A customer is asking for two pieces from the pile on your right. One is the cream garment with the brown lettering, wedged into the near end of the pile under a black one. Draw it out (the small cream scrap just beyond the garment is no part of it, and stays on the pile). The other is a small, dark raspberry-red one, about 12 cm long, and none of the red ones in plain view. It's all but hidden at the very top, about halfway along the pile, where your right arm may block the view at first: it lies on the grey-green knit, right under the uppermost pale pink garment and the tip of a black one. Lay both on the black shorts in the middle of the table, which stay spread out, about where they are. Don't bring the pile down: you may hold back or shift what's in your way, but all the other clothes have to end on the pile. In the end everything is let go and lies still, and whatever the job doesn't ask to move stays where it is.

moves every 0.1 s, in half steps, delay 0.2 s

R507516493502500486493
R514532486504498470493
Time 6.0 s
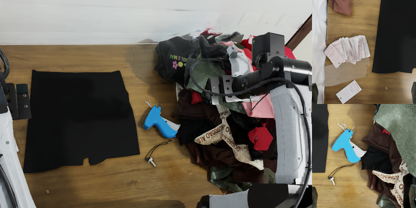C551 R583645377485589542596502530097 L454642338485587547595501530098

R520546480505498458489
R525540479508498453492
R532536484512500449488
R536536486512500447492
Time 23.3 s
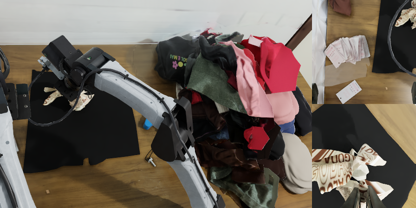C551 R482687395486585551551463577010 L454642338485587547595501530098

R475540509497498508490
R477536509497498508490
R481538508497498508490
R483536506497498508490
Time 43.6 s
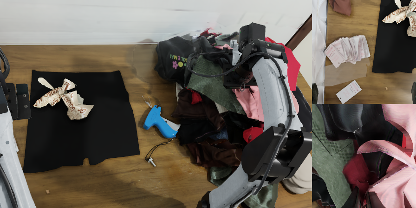C551 R606659401530588537595469497009 L454642338485587547595501530098

R489486406490516501491
R492486412490516501491
R501482422494518497491
R501480420496518498491
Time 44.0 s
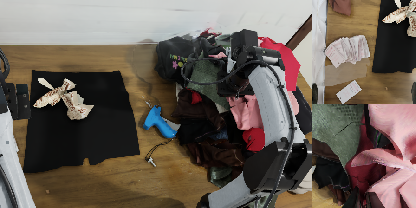C551 R601660391529590533596472494009 L454642338485587547595501530098

R508476428498516496491
R511474437501514494491
R512472447503514492491
R512472453505512493491
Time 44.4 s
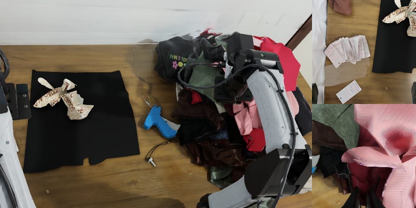C551 R599661385528592529596473492009 L454642338485587547595501530098

R515468457507512491491
R517468460509512491491
R515468459507512491491
R519468462507512489491
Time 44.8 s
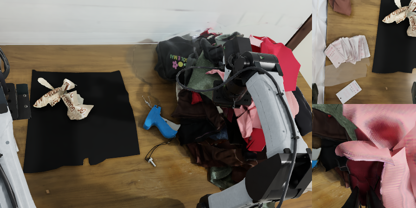C551 R597661382528592527596474491009 L454642338485587547595501530098

R520468468507510489491
R523468475509510489491
R524466481511510489491
R524466485513508489491
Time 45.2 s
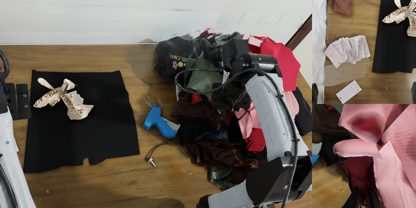C551 R596661379528593524596474490009 L454642338485587547595501530098

R524466485513508489491
R524470487511506489491
R519480492507506491491
R512492499503504492491
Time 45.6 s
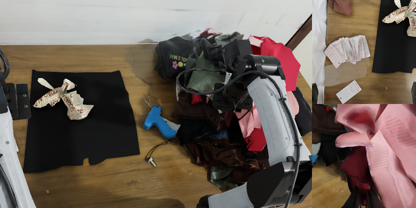C551 R598657377531591528595472486009 L454642338485587547595501530098

R506498503
R501500506
R499500506
R499500506
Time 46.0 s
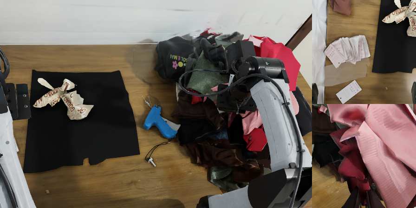C551 R599657376533590528594470485009 L454642338485587547595501530098

R497502506
R498502504
R498502504
R498500504
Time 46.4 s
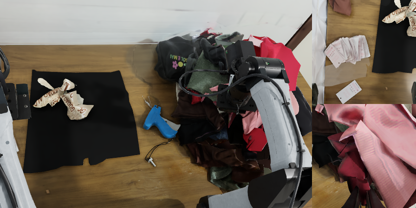C551 R600657376534590528594469485009 L454642338485587547595501530098

R498500504
R498500504
R498498504
R500498504
R500498504
R500498504
R500498504
R500498504
R500498504
R507490509504498502491
R516484514508498503491
R520478518509496505491
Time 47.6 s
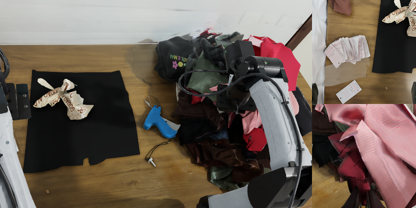C551 R599657376534590528594469485009 L454642338485587547595501530098

R525476523511496505491
R525472527514494504491
R525470531516494504491
R522470533517492506491
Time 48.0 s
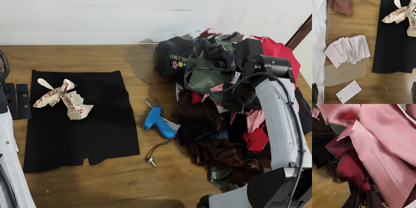C551 R604654378533590530594471484009 L454642338485587547595501530098

R518472534517492508491
R509480527513490506491
R498490518509492505491
R492496513505492505491
